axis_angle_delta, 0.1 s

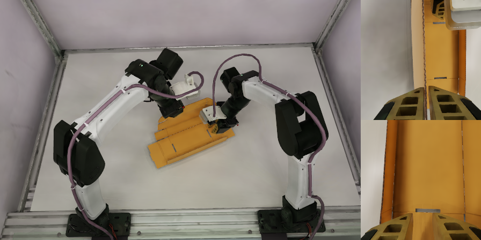R 314 -77 56, -24 52 -82, 90 43 1, 17. L 318 48 182, 12 -31 -94, -92 -40 1, 1. Camera -141 21 943, 49 2 -87, -1 -100 -3

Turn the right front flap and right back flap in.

right position: -0.5 0.9 -1.1; rotation: 0.73 0.67 -0.16 2.6; gripper: 1.6
left position: 0.0 0.0 0.0; gripper: 0.0
